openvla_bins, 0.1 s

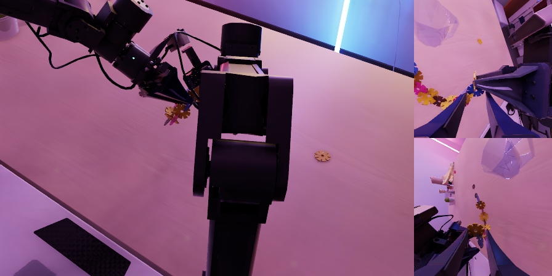R -18 -81 922, -36 -2 93, 50 84 22, 31. L -42 -69 925, 77 57 29, 35 0 -94, 31. Camera 707, 0 -75 -66

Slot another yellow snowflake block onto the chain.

128 129 128 128 128 128 1 128 128 128 128 128 128 0
